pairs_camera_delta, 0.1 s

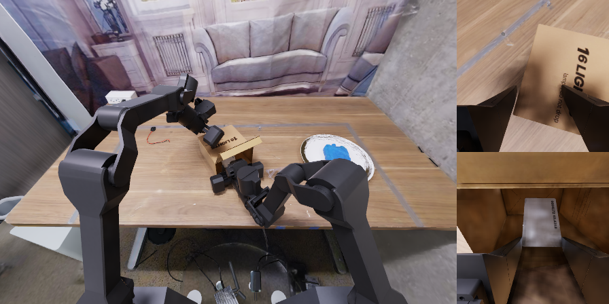R 8 51 670, -34 -50 80, 93 -27 23, 52. L -70 -62 665, 38 31 87, 71 51 -49, 61. Camera 542, -1 -69 -73

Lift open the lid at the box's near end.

R: position x=-1 y=-2 z=+3 rotation rx=+0.4 ry=+0.0 rz=-0.1 grip=-3 | L: position x=+1 y=+6 z=+4 rotation rx=-1.1 ry=-0.7 rz=+0.5 grip=-1
